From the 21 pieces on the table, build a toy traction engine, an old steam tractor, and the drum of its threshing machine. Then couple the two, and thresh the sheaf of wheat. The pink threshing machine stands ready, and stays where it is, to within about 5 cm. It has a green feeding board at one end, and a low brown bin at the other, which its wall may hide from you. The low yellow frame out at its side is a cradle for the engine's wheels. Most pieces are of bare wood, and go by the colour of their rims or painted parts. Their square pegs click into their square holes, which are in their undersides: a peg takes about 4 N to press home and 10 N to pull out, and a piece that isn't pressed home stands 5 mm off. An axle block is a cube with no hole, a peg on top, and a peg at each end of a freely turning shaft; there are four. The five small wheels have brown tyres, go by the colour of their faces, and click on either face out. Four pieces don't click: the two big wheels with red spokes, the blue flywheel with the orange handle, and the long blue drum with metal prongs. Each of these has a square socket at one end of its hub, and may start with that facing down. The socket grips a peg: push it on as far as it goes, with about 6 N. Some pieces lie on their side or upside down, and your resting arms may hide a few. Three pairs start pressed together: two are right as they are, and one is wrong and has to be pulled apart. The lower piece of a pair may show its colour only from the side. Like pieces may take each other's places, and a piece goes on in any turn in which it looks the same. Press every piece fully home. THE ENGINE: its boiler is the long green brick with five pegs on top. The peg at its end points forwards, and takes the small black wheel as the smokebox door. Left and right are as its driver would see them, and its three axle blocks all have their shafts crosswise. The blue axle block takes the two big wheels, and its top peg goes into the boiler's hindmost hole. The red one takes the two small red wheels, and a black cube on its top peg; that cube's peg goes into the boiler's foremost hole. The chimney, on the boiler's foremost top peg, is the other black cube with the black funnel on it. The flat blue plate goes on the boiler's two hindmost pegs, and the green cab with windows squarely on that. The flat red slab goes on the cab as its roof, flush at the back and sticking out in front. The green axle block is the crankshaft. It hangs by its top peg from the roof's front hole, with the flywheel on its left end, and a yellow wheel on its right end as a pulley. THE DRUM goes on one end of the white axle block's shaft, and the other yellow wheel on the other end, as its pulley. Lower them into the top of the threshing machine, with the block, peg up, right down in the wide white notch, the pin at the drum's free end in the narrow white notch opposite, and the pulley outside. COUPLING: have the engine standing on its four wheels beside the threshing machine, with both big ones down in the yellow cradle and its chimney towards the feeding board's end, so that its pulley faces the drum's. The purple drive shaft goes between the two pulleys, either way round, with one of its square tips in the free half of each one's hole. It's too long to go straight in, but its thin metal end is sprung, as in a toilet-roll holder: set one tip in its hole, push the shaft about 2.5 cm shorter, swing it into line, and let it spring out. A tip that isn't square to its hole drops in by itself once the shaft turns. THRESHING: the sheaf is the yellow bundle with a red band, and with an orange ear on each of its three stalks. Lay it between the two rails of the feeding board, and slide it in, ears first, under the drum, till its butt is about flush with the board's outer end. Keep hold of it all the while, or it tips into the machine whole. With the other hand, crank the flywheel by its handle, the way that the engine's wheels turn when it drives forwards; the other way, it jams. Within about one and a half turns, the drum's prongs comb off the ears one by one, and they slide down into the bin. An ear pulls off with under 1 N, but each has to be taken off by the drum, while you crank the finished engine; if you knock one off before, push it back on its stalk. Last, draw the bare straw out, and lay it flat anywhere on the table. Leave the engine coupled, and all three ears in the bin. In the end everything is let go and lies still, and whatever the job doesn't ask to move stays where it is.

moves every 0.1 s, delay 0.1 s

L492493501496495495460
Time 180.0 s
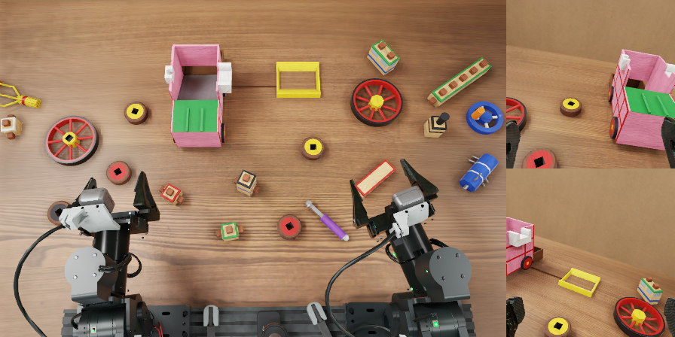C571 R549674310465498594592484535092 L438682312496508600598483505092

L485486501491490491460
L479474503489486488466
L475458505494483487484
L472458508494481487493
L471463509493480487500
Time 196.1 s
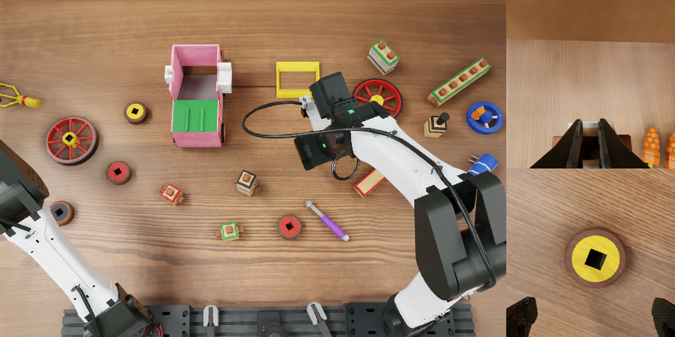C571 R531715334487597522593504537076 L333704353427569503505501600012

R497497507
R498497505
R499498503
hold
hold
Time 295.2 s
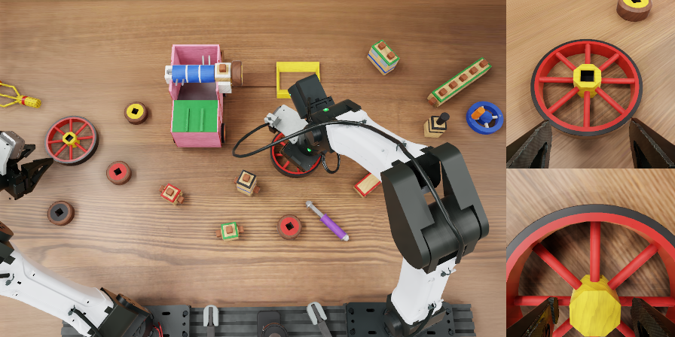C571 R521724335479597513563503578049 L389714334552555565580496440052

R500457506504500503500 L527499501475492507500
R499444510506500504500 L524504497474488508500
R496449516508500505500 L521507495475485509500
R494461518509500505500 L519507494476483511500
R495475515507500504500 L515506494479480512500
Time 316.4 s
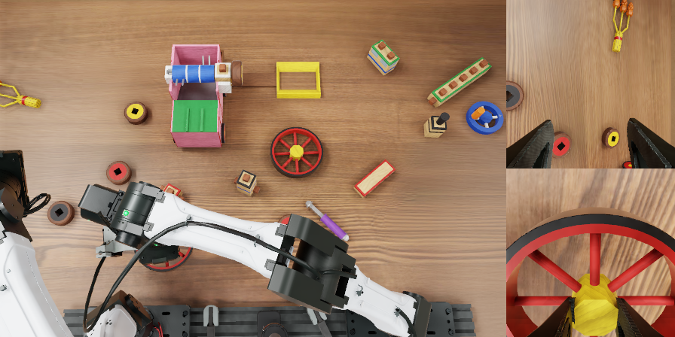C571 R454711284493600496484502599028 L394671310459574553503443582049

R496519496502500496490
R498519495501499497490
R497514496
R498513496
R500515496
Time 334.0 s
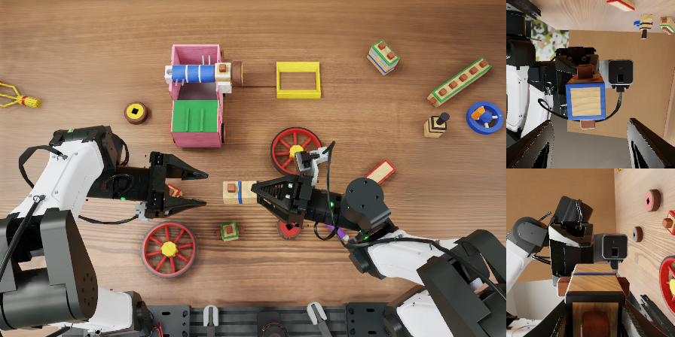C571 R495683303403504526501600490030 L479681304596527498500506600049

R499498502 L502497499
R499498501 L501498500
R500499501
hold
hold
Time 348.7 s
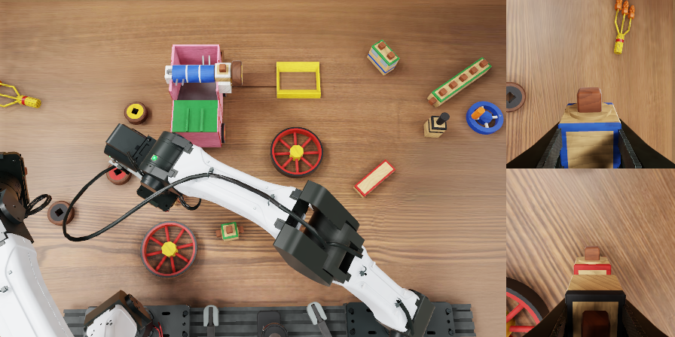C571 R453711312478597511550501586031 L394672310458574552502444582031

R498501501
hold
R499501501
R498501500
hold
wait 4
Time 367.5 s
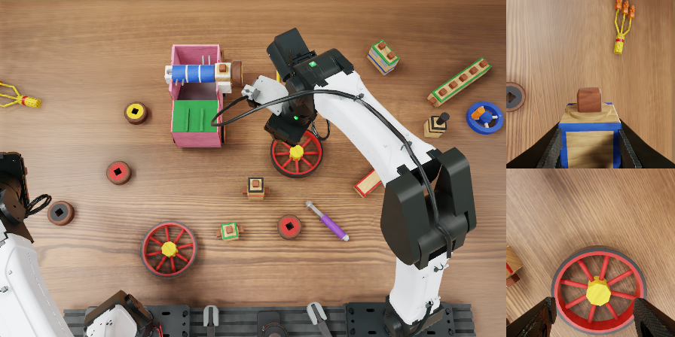C571 R512701340479597508552504585052 L394672310458574552502444582031

R521499523500518498500
R526499524500520497500
R529499526500521497500
R524499522500518498500
R528500522500520498500
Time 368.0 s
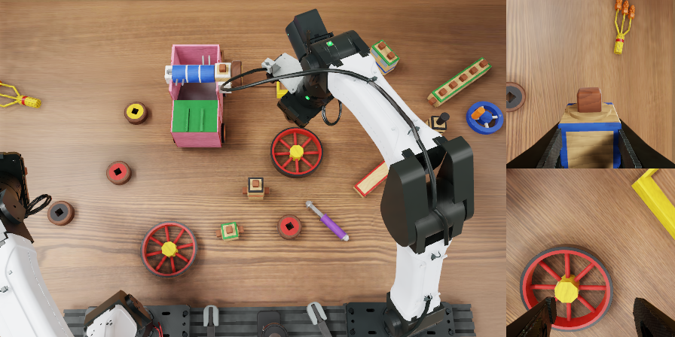C571 R521700350482598512571504570052 L394672310458574552502444582031

R531500523500522497500
R525499520500518497500
R530500521500520497500
R533500522500522497500
R528500518501518498500
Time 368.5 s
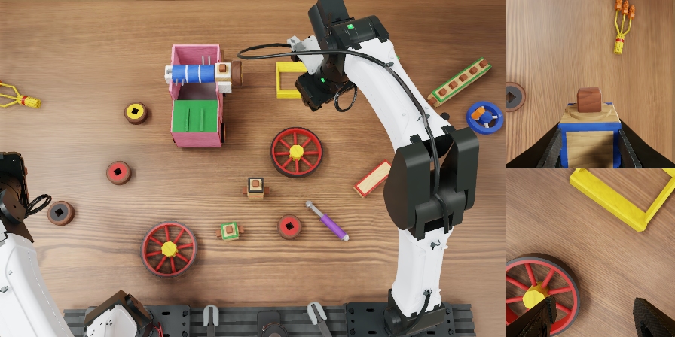C571 R530700358486598515585504552052 L394672310458574552502444582031

R532501519501520497500
R535501519500521497500
R529502516500518498500
R534503516500520498500
R537502517500522497500
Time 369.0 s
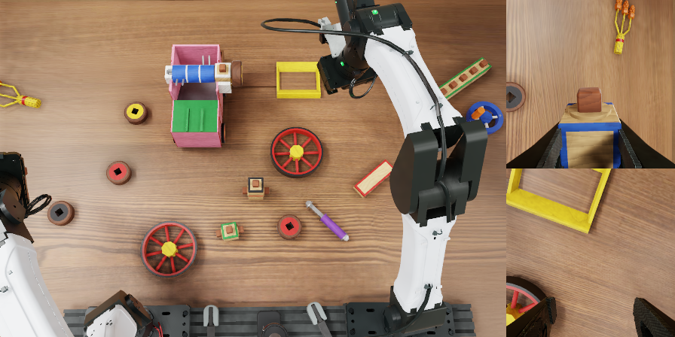C571 R541701365491598518595503531052 L394672310458574552502444582031

R531501514501518497500
R536502514501520497500
R539502514501522497500
R533502513501518498500
R537503511500520497500
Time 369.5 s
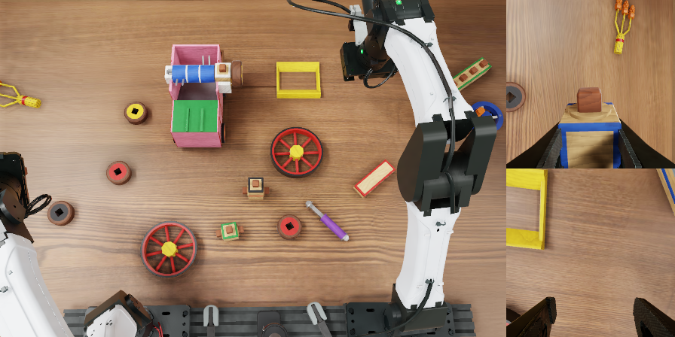C571 R553701371496598520600503507052 L394672310458574552502444582031

R540503511500522497500
R533503510500518497500
R538504509501520497500
R542504508501522497500
R536503506500519498500
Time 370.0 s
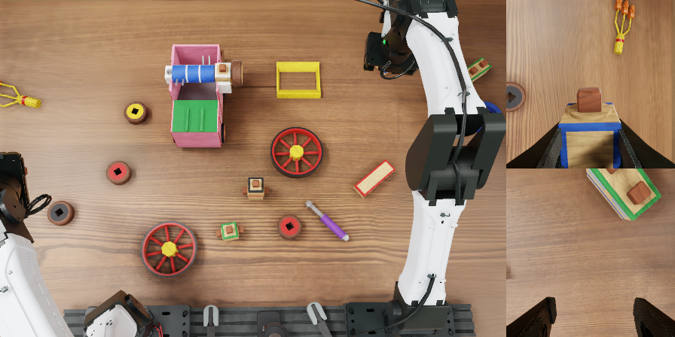C571 R566703375501598521599502484052 L394672310458574552502444582031

R540504505500520498500
R542504505501521497500
R535504504501518497500
R539504502501520497500
R543505502501522497500
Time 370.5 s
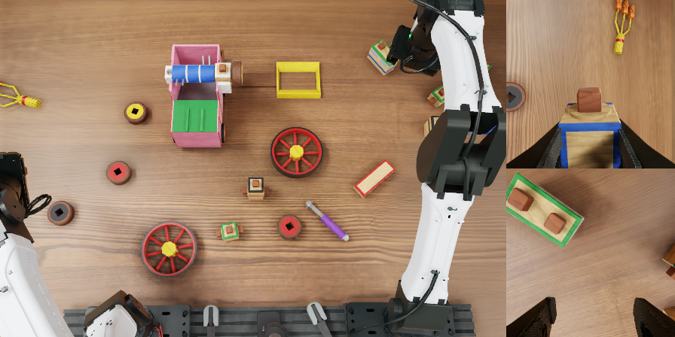C571 R580704378506598521592503462052 L394672310458574552502444582031

R537504502500519497500
R541506499500520497500
R543506499501522497500
R537505498500519497500
R540505497501520497500
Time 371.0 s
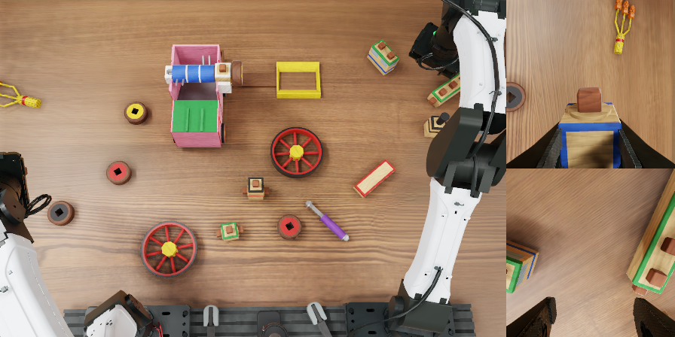C571 R594706379511597521581504441052 L394672310458574552502444582031

R539506496501519497500
R537506495500518497500
R529505497500514496500
R523507497500511496500
R519508497499509497500
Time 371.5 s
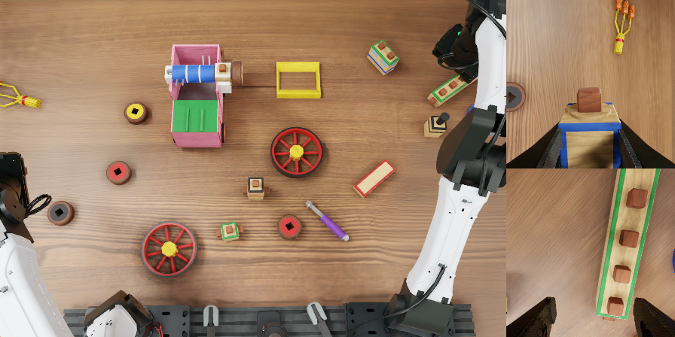C571 R606708379516597520567504426052 L394672310458574552502444582031

R519510497499509497500
R520511497499508497500
R519509497499507497500
R517507498500506497500
R516507499500506496500
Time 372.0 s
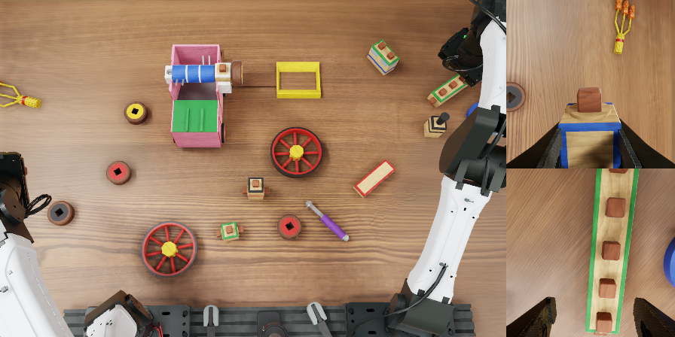C571 R610711378517597518562504421052 L394672310458574552502444582031

R515507499500506496500
R515509497499506497500
R512509496498505497500
R511508496498504497500
R509506497499503497500
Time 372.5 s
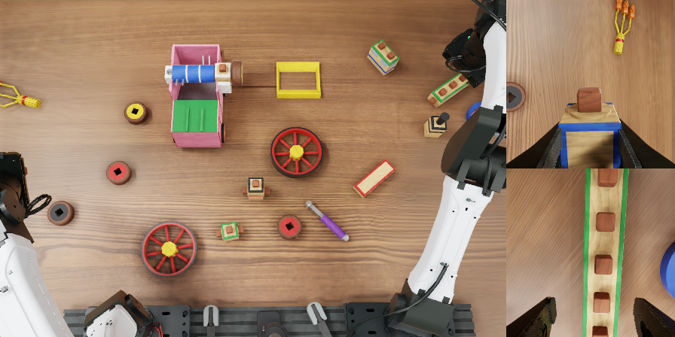C571 R613712378518597519559505419052 L394672310458574552502444582031

R508504498499503497500
R508505495498503497500
R507505495497503497500
R506505495497502498500
R505504496
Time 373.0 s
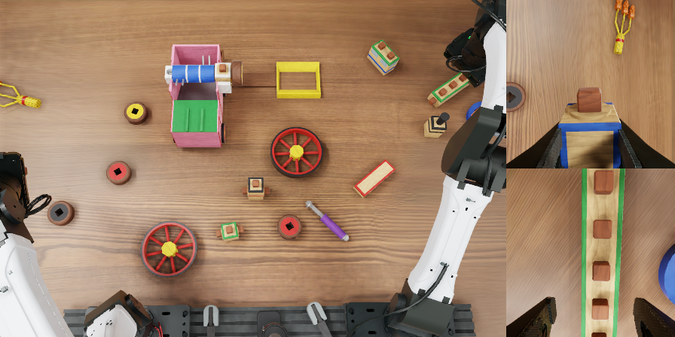C571 R614712379520596519558504418052 L394672310458574552502444582031

R503501498
R501498500
R500498501
R499497502
R499498502
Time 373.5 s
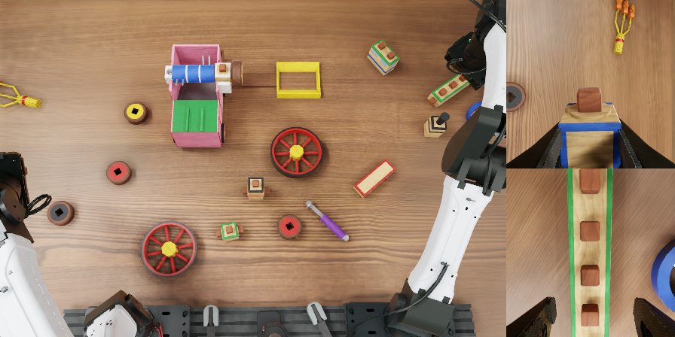C571 R615714377521596517557502418052 L394672310458574552502444582031

R499498502
hold
hold
hold
hold
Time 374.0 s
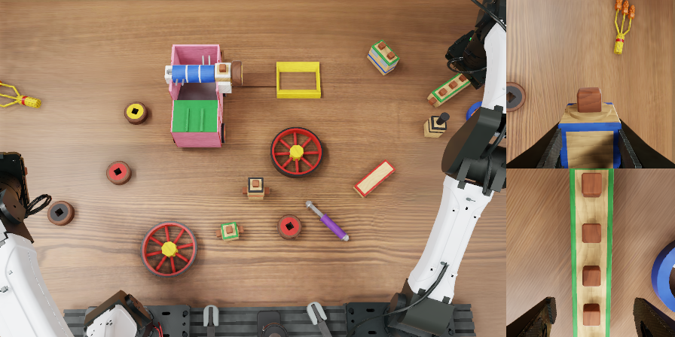C571 R615713378522596517557502418052 L394672310458574552502444582031

R501510502
R503519503
R502518502
R502523499
R502525499
R502524498
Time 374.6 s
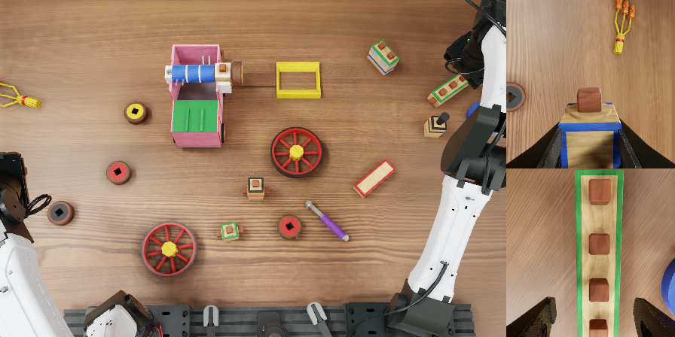C571 R616716380522596519557503418052 L394672310458574552502444582031

R502523496497499501500
R503519496
R503518497
R503517496
R503517497
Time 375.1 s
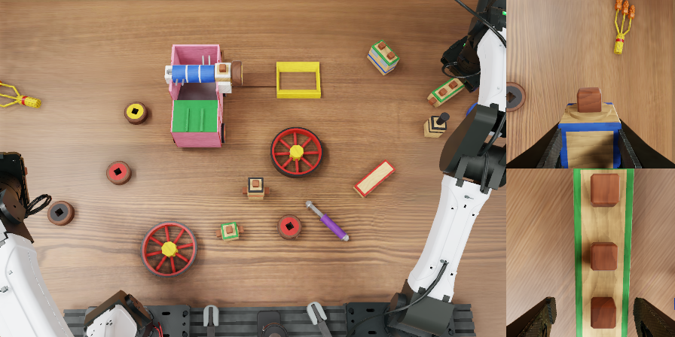C571 R616721381522596518556503417052 L394672310458574552502444582031

R503516497
R503516498
R502514497
R501512496
R501509496
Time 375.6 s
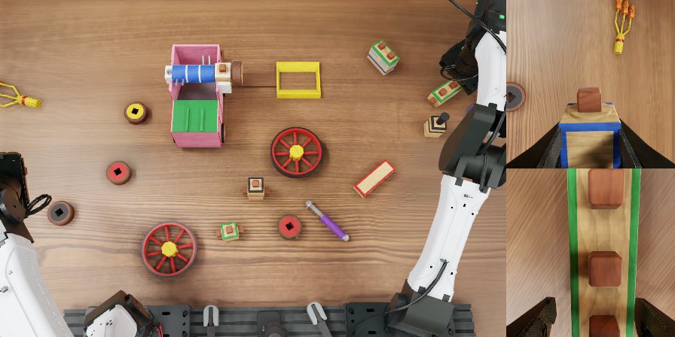C571 R617725381522596518556503417052 L394672310458574552502444582031

R501507496
R501508496
R501507496
R501505496
R500504497
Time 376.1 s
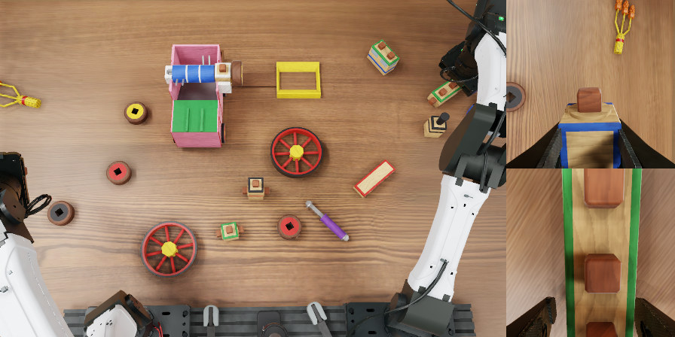C571 R617726380522596517557502418052 L394672310458574552502444582031

hold
R499498501
R499498501
R499498501
R500498501
R499498501
R499498501
R499498501
R499498501
R499498501
R500498501501500501460
R500498501501500501460
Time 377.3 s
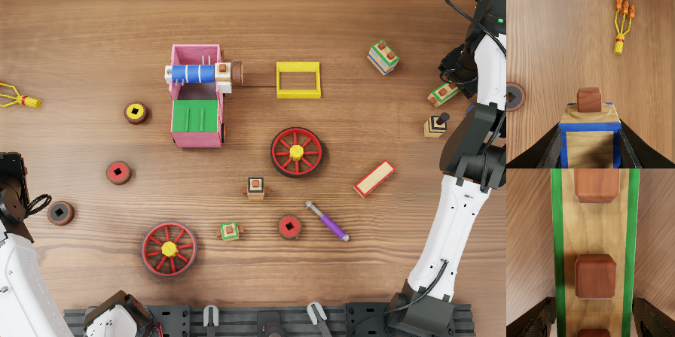C571 R617727380521596516557501418042 L394672310458574552502444582031

R500498500501500500468
R501498500501500500469
R500498500500500500469
R500498500500500500469
R500498500
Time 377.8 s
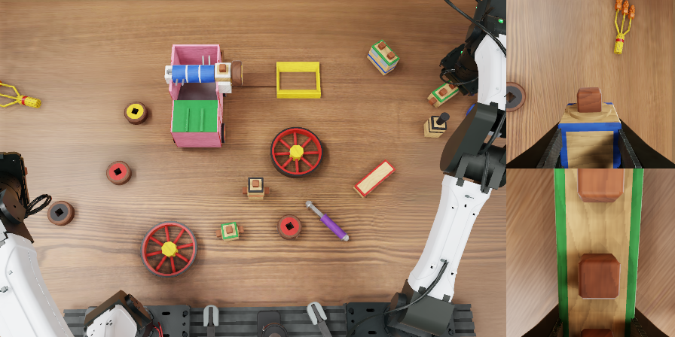C571 R617727380521596517557502418031 L394672310458574552502444582031

R500498500
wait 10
R498493500 L507501514504504498490
R495487501501500501490 L513503528509508497490
R493481503 L519506535511510495490
R480475503503500506490 L525513535509511492490
R468470506505501510490 L528514535509512491490
R463468509507502512490 L527512532509511492490
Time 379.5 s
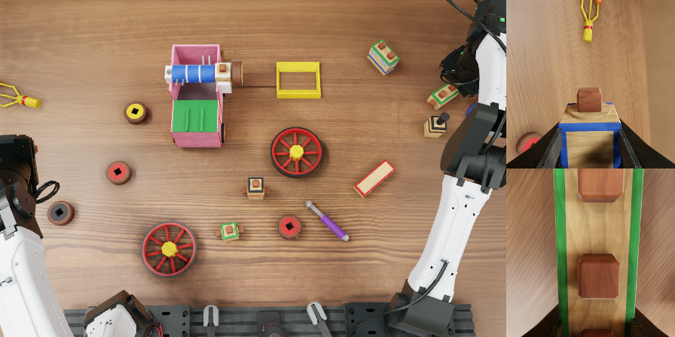C571 R615726377517598513557501418031 L399670322464566566511433573031

R457465511509502513490 L528512528508511491490
R451465509508502514490 L530512526508511491490
R448467504506502516490 L531511526508511491490
R459475503505502513490 L524511517504508492490
R460478500504502514490 L525512515504509492490
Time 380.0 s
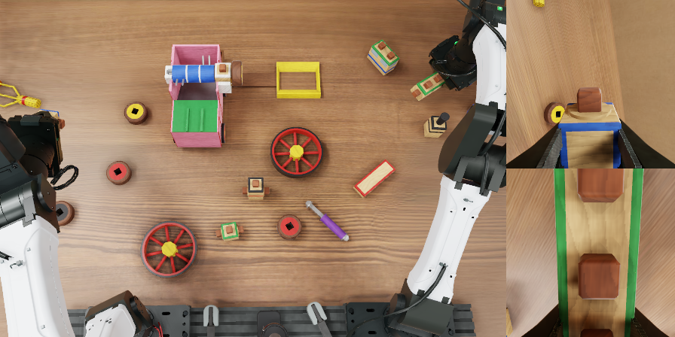C571 R601717378502598518554515417031 L409671334479557579516422561031

R457478496502503515490 L527510517506510492490
R452474495502503516490 L533511520506512491490
R459475499503502513490 L527512514503509492490
R457474498503502513490 L528511512503510492490
R456474494502503515490 L531510512504511492490
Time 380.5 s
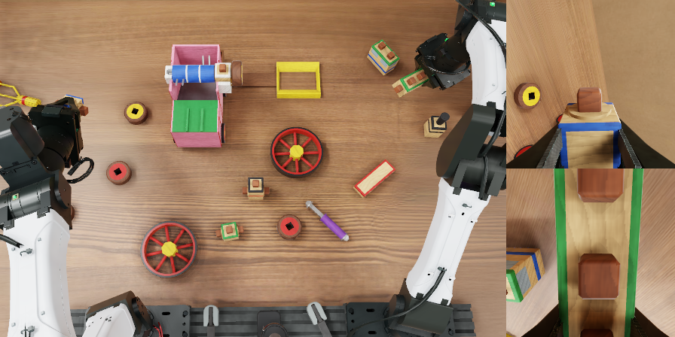C571 R588711376487597519548523415031 L418671341492550586518416551031

R452473491500503517490 L536510514505512492490
R460476494501502514490 L529512509502510493490
R460475494501502514490 L529512507502510492490
R458475490500502515490 L532510507503511492490
R453473487499503517490 L538510507504513491490
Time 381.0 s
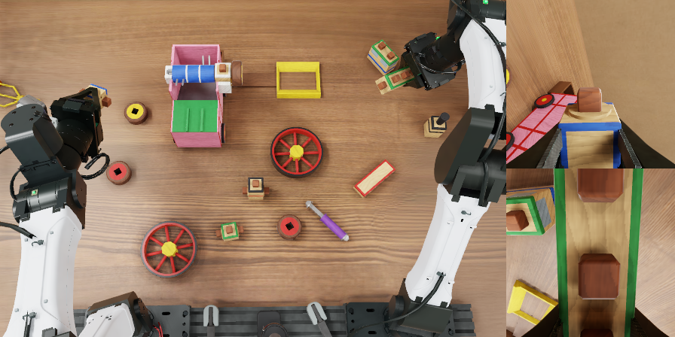C571 R575705372472594518541529413031 L429671346506542591520410540031

R460475490500502514490 L530512504502511493490
R460474489499502514490 L530512502501511493490
R459474486498502515490 L533511501502512493490
R455473482496502517490 L539510501503514492490
R462476487498502514490 L531511499500511493490
